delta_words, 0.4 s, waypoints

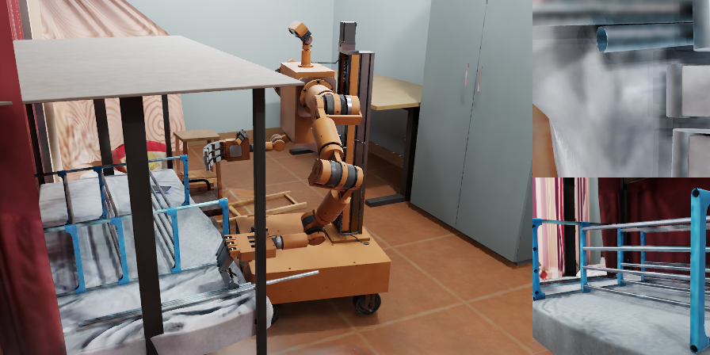R -179 748 2460, 22 -12 -97, 56 -80 22, 114, tips -130 -31 146, -225 -161 109, -204 -194 105, -174 -219 94. L -98 934 1602, 3 97 24, -49 23 -84, 36, tips -134 61 127, -131 103 125, -106 129 125, -86 156 105. Base. Camera 964, 0 34 94, 100 0 0

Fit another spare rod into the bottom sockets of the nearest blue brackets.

R right 0 close 1t499499500i501500500m500500500r500500500 L right 4 away 2 tipaway 0 close 1t500500500i500500500m500500500r500500501 B500500500
